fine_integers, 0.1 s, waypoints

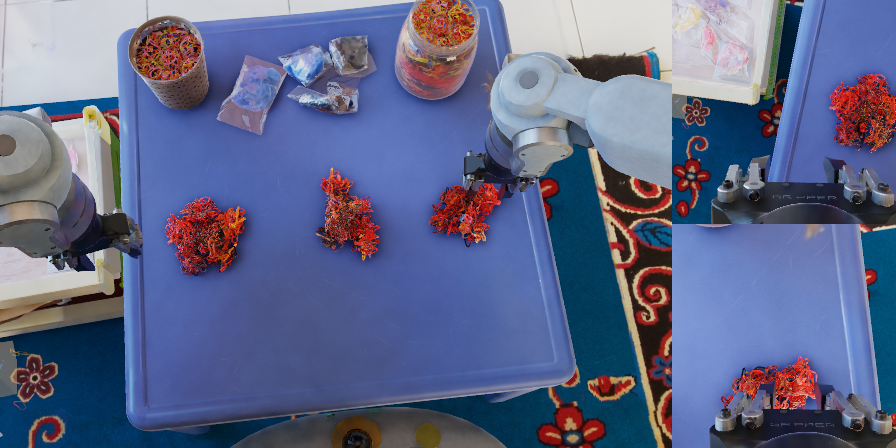R 439 -218 17, 0 0 -100, -15 -99 0, 37. L 369 270 123, 0 0 -100, 19 -98 0, 52. Camera 117 26 994, 29 -3 -96, -11 -99 0
43872,-21807,1667,31289,-2413,42,3665,36886,27020,12339,31279,2920,-57,5200

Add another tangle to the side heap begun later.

43872,-21807,3167,31352,-2392,33,3675,36914,26963,12420,31281,2981,-36,5198
